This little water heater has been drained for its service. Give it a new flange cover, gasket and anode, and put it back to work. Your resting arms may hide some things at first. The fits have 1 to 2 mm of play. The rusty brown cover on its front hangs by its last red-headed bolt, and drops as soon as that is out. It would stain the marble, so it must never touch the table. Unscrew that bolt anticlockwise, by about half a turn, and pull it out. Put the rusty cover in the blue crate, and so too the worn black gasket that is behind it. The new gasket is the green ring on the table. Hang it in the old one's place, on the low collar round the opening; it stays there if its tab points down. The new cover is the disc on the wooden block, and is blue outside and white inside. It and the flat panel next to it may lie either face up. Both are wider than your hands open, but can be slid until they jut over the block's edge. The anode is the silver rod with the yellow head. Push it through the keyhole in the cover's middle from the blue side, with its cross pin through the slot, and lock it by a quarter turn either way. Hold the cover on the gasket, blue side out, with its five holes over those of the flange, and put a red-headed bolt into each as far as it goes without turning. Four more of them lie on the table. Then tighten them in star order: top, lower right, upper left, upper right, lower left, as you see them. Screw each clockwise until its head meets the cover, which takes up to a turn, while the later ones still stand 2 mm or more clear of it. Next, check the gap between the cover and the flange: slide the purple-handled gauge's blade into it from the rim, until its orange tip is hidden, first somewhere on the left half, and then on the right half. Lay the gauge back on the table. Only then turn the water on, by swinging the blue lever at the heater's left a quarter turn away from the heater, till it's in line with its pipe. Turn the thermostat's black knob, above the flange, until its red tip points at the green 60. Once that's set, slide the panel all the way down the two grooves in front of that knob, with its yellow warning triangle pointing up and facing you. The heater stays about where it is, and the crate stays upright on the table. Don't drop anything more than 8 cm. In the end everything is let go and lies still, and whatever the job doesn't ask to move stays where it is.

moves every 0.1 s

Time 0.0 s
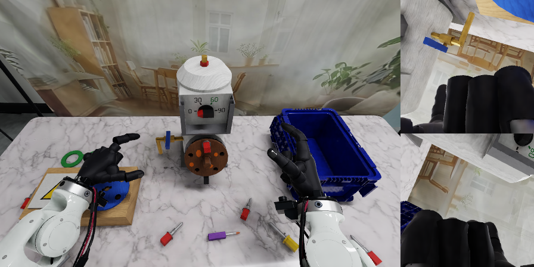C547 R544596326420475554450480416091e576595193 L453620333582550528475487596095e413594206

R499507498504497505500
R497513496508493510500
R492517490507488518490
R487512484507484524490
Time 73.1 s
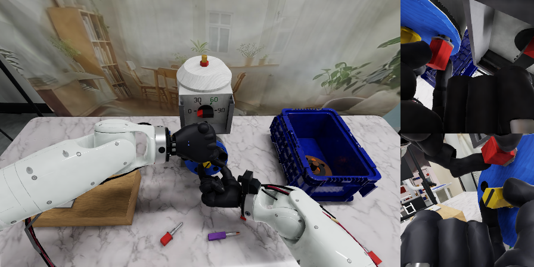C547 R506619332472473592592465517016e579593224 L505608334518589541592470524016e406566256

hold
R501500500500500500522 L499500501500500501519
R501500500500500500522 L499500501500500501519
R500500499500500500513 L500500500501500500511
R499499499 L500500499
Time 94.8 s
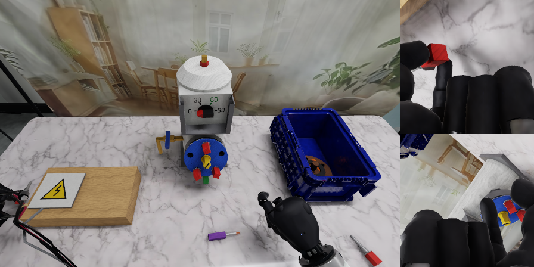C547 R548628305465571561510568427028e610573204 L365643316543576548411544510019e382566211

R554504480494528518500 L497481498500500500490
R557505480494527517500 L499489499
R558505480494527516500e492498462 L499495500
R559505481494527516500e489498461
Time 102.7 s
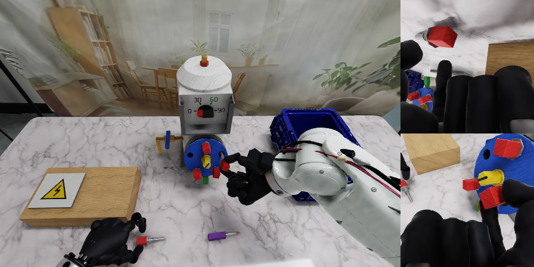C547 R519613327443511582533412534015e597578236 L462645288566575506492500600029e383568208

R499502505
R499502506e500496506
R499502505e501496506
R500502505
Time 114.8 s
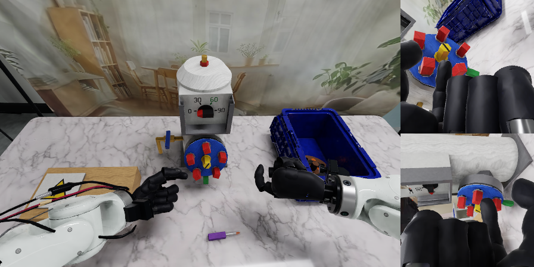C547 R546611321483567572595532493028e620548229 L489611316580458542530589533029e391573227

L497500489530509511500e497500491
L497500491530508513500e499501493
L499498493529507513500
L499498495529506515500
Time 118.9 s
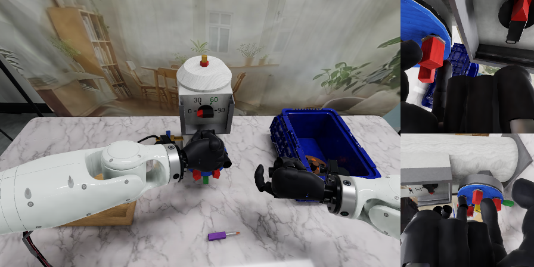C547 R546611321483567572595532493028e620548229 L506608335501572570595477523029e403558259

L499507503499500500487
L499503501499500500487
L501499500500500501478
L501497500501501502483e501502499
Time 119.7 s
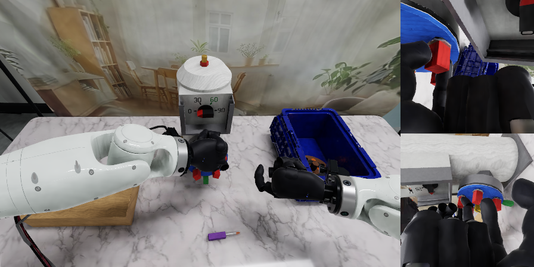C547 R546611321483567572595532493028e620548229 L505610335488572569599504514016e407553264

L503494503500512532490
L502495503500512532490
L501497502500509524490
L501498500500507517490
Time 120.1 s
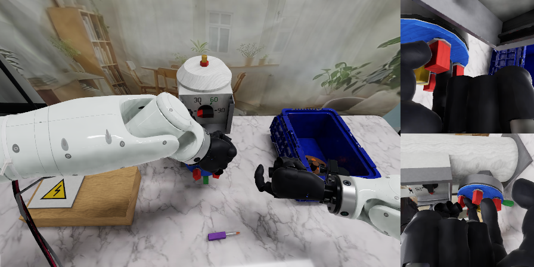C547 R546611321483567572595532493028e620548229 L504610335471565570592540501016e416544272

L500499498500503507517
L500500496499500500517
L499500490499498493510
L497500488500496489500
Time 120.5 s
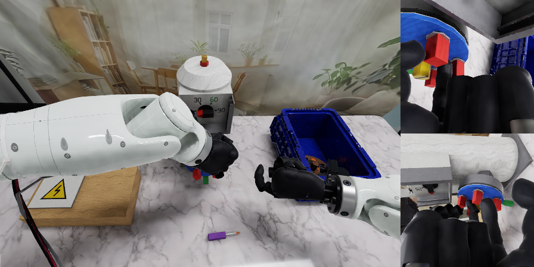C547 R546611321483567572595532493028e620548229 L505610333471566570592540500026e415544271

L496503487500491478500
L497504488500486467500
L495509492499483461500
L498510496500482458500
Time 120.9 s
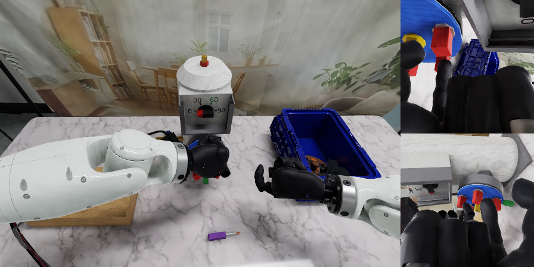C547 R546611321483567572595532493028e620548229 L506609330491573568599498516026e403554262

L499509499501482457500
L500508499501483457500
L500506500501484460500
L501504499501485463500
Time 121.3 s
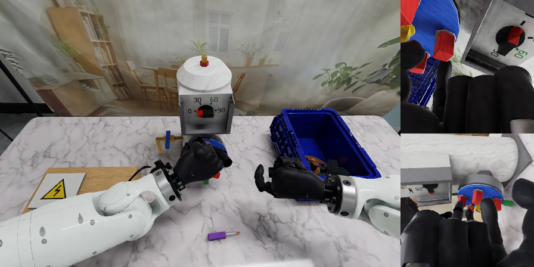C547 R546611321483567572595532493028e620548229 L506609331522565573566435538026e404573249

L501498500501489471500
L500496500502493480500
L500496501502497490500e510515489
Le504508493
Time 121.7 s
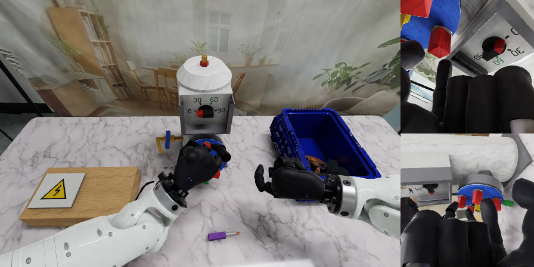C547 R546611321483567572595532493028e620548229 L507607331531556577545420540026e410581244

hold
hold
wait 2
L500502507
L499504513
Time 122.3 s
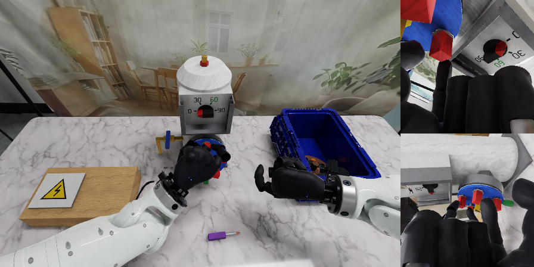C547 R546611321483567572595532493029e620548229 L507608332531556577544420541026e411582243

L498502513
L499501510
L499501505499499500490
L499501504499499500490
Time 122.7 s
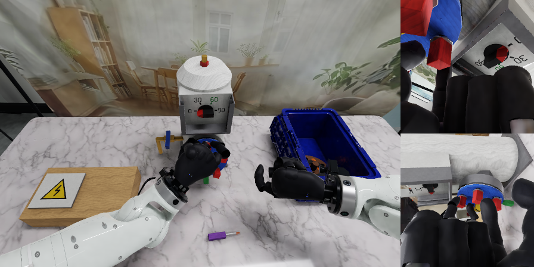C547 R546611321483567572595532493029e620548229 L507609334532556576544420540023e413582244

L498499504499499501479
L496498504500499502483
L495497504501502507488e492495501
L495495505501504512488e487489504
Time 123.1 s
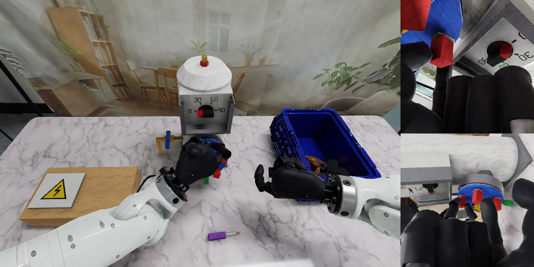C547 R546611321483567572595532493029e620548229 L508609334531558576549422539016e412582245

L495493506500506521488
L496491506501509528490
L496490507501511532490
L497490507501511534490
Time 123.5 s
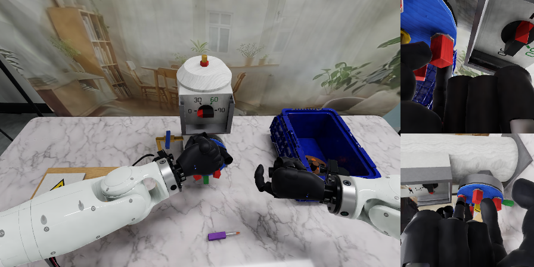C547 R546611321483567572595532493029e620548229 L507610334516569571580449532016e405571251

L498490508502512535490
L499490508502512535490
L500491508501512535490
L501492508501512535490
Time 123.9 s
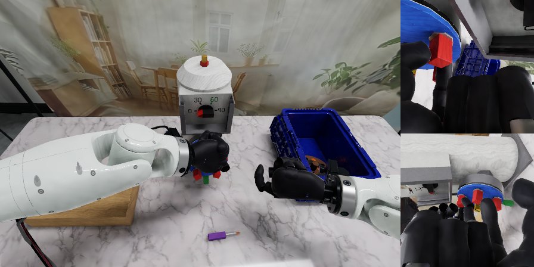C547 R546611321483567572595532493029e620548229 L506611334488572568599505512016e407556263

L500493508502511532490e527473527
L499493507502510530490e529474524
L499494506501508522490
L499495505500506516490
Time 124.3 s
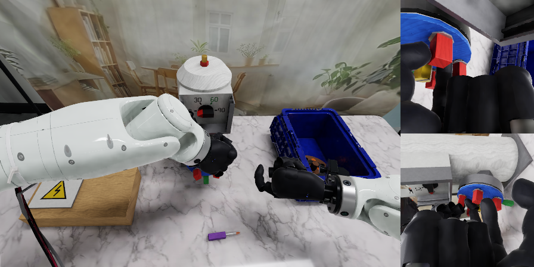C547 R546611321483567572595532493029e620548229 L505611334470566569590543498014e416547271

L499496503501502507519
L500496501501500499519
L500496495501497492512
L497500488499495489500
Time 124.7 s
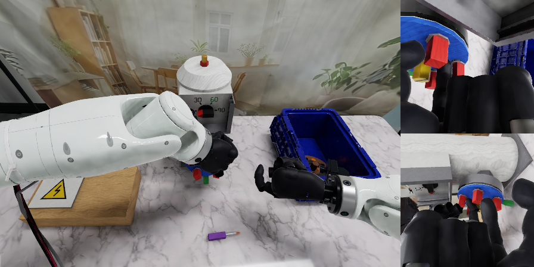C547 R546611321483567572595532493029e620548229 L505610334472566570592540500025e415548270

L496503486499491478500e468518478
L496504488500486467500e462527468
L494508492500483461500
L498510495500482458500
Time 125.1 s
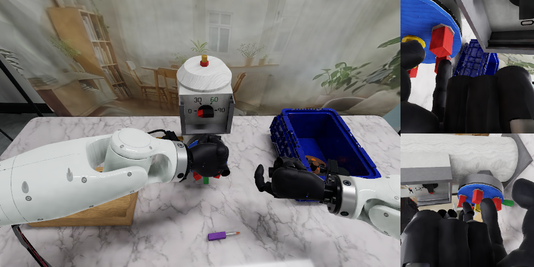C547 R546611321483567572595532493029e620548229 L506609331495573568598490519025e404559259

L499510498500482457500
L501509499500482457500
L500506500501483460500
L502503499501485462500
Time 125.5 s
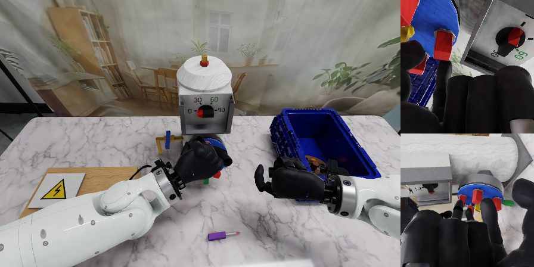C547 R546611321483567572595532493029e620548229 L507609332522565573565435538025e405575247

L501499500501490471500
L500496500502493480500
L499496502501496490500
Le505507494
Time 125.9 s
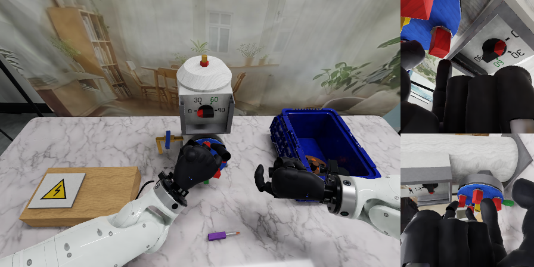C547 R546611321483567572595532493029e620548229 L507607332531557576544420541025e411583242

Le502504496
hold
hold
hold
L500502506
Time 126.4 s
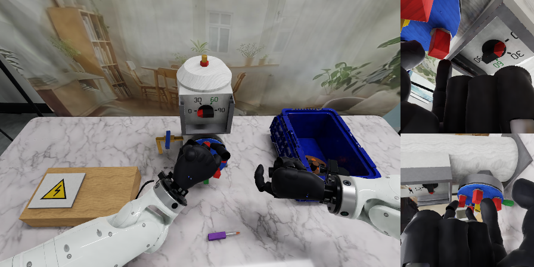C547 R546611321483567572595532493029e620548229 L507608332531557576544420541026e412584241

L499504513500499500500
L499503513
L499501510
L499501506500500500490
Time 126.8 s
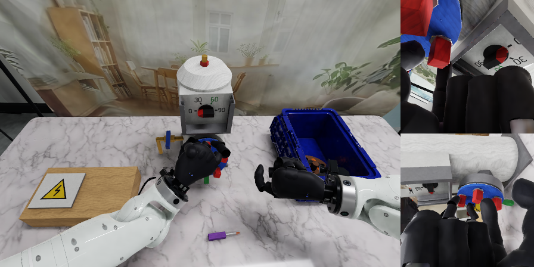C547 R546611321483567572595532493029e620548229 L507609335532556576544420541025e414584243

L500500500500500500490
L500500500
hold
hold
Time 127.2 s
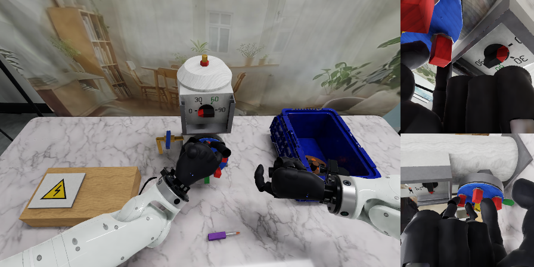C547 R546611321483567572595532493029e620548229 L508609335532556576544420541019e414584243

hold
hold
L497501504500499500493
L495501507500499501493
L495501506500499501488
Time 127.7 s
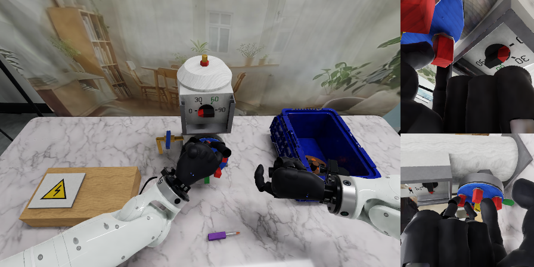C547 R546611321483567572595532493029e620548229 L508609335532556576544420541014e414584243

L495499505500499502490
L495496505500501507491
L494494505501504512491
L494492505501507520492
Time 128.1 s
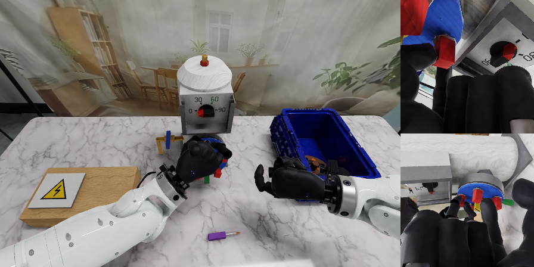C547 R546611321483567572595532493029e620548229 L508610335527562574558428539013e411580246

L495490506501509527492
L496490507501510531492
L497489507502511533492
L498488508502512534493
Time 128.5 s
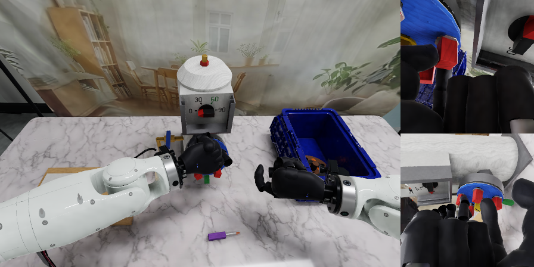C547 R546611321483567572595532493029e620548229 L507611335507572569590465527010e405568254

L500487508501512534494
L501487509502512533495
L502487509502512533500e520471529
L502487508502511531500e525473527
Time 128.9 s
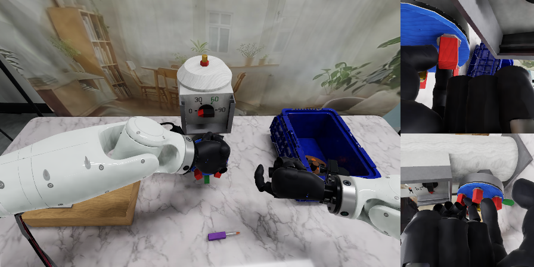C547 R546611321483567572595532493029e620548229 L505613335481572567598516510006e410556265

L502488508501511528500
L502490506501508521500
L502491504501506515499
L503492504502503507499
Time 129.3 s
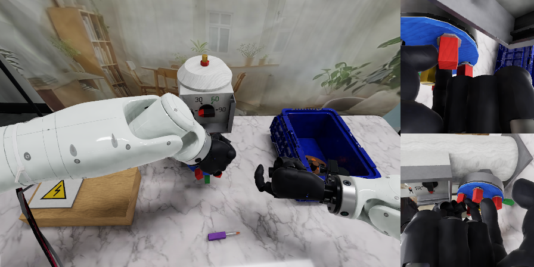C547 R546611321483567572595532493029e620548229 L504612335468566568590544500005e418548272

L504492504
L504492503
L504492504
L504492504
L504492503
L504492503
L504492504
L502495499501501499514
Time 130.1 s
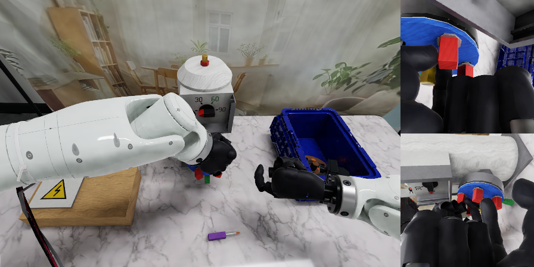C547 R546611321483567572595532493029e620548229 L504612335467565569589545500006e418548272

L500498494500501500509
L500495491500500500513
L500495490499500500511
L504492493500499494514e491496497
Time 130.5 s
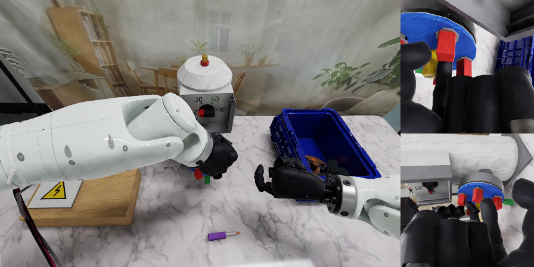C547 R546611321483567572595532493029e620548229 L504610333469566569590543500019e416548271

L505489496502496489510e487499494
L501493499502497494505
L500499498
L501500498
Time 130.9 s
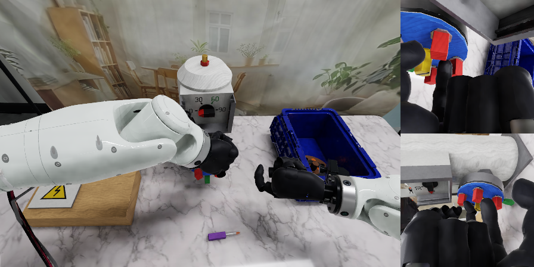C547 R546611321483567572595532493029e620548229 L505608332471566569593537504025e414547270

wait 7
L497505497500496488500
L495510494499491476500
L492513497499486468500
L498509501501484462500
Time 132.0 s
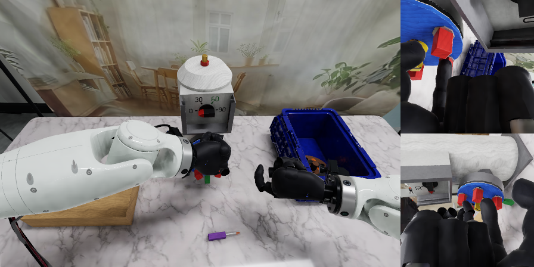C547 R546611321483567572595532493029e620548229 L506609332486572568599506514025e406555263

L499506504501487469500
L499505506501490477500
L500500508502495487500
L500502506501498496500
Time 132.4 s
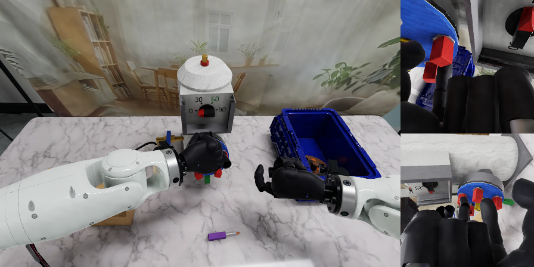C547 R546611321483567572595532493029e620548229 L506610334503573569591471528025e403565255

L501500507
L500501508
L500501505500500500490
L500499502500500500490
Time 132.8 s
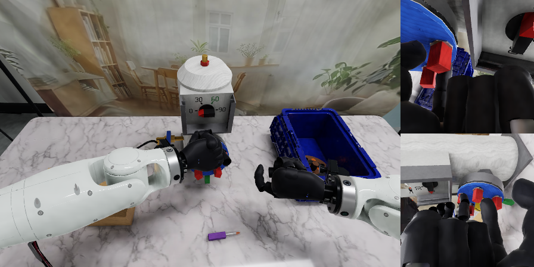C547 R546611321483567572595532493029e620548229 L506610336503572569591469528021e404565255

L501498502501501501479
L501497502501501501484
L501495503501503506488
L501493504501504512488
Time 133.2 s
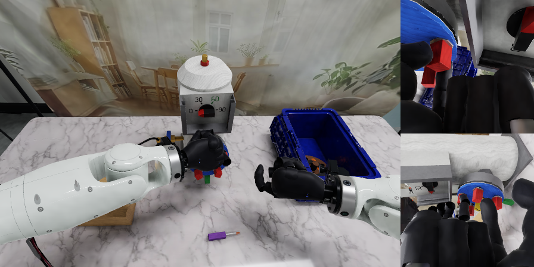C547 R546611321483567572595532493029e620548229 L506610336502573569593473526016e404564256

L501493504501507520488
L500494504500510526490
L500494504500508522490
L501495504501506516490e511488513
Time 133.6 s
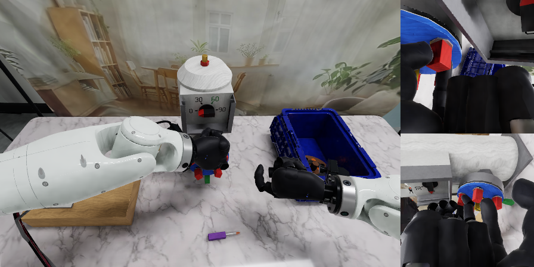C547 R546611321483567572595532493029e620548229 L505610336485572568599508514016e408555264

L501496504501506515490e513489512
L501496504500506516490
L499497503500506517490
L498499501499506517490
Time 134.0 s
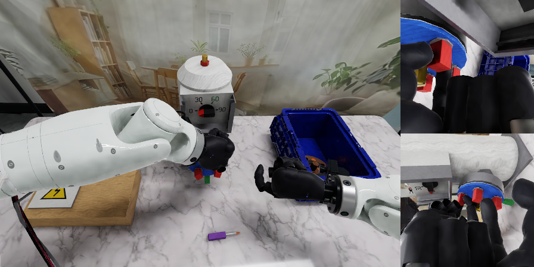C547 R546611321483567572595532493029e620548229 L505610336474568568595531505016e413551269

L499499501500504510490
L499499502501501503490
hold
hold
L500499500500500500520
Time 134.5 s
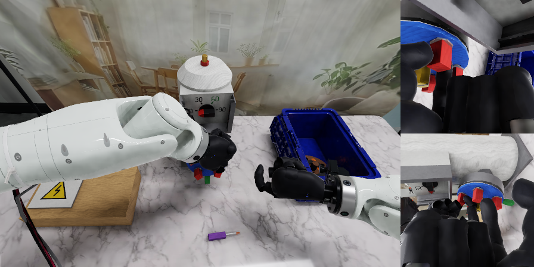C547 R546611321483567572595532493029e620548229 L505610336472567569593536503016e415548271

L501498499500500500520
L500495489500501500512
L500492480
R481507500500496499500 L482493468
